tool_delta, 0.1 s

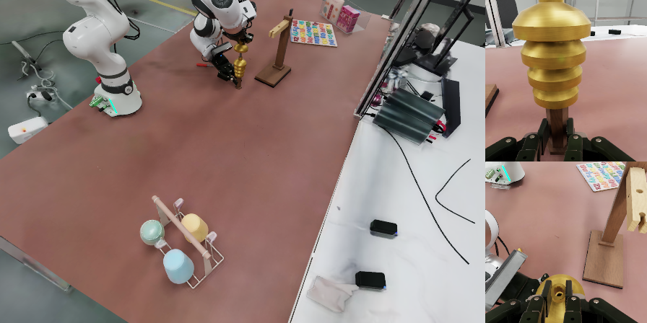R 38 611 1113, 24 72 65, 94 -1 -34, 20. L 33 827 1122, 67 32 -67, -70 0 -71, 25. Camera 859, 6 80 59, 100 -7 0

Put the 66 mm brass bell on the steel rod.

R498499502500500500480 L498499500500499500475
